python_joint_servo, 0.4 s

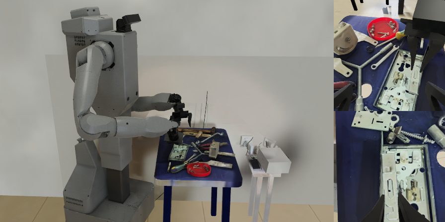R joints -27 -48 56 101 -10 -22 59, 443 -70 72, -13 63 -76, 99 14 -6, 16. L joints -13 0 -5 -117 -30 26 65, 457 26 148, 45 -74 -50, -87 -50 -4, 89. Camera 984 -1643 882, -33 88 -34, 94 35 0
right.servo_j([-0.476, -0.839, 0.978, 1.768, -0.171, -0.382, 1.027])
right.gripper.move(0.016)
left.servo_j([-0.231, 0.003, -0.095, -2.040, -0.527, 0.461, 1.136])
left.gripper.move(0.089)

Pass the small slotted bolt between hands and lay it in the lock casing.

right.gripper.move(0.000)
left.servo_j([-0.189, 0.028, -0.138, -1.961, -0.675, 0.399, 1.367])
